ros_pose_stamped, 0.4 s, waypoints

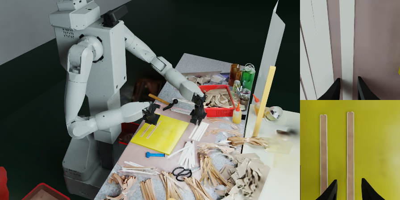R 378 -42 70, 5 42 -91, 99 -13 -1, 30. L 644 123 14, 0 1 -100, -99 13 0, 21. Camera 884 -1516 1327, -28 78 -56, 94 34 0
right_pose: {position: {x: 0.3782, y: -0.0423, z: 0.0699}, orientation: {x: -0.734, y: -0.644, z: -0.160, w: 0.144}}
right_gripper: {position: 0.0300}
left_pose: {position: {x: 0.6437, y: 0.1233, z: 0.0141}, orientation: {x: -0.658, y: 0.753, z: 0.003, w: 0.005}}
left_gripper: {position: 0.0211}

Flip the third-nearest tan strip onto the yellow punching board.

right_gripper: {position: 0.0397}
left_pose: {position: {x: 0.6429, y: 0.1232, z: 0.0121}, orientation: {x: -0.656, y: 0.755, z: 0.002, w: 0.005}}
left_gripper: {position: 0.0000}
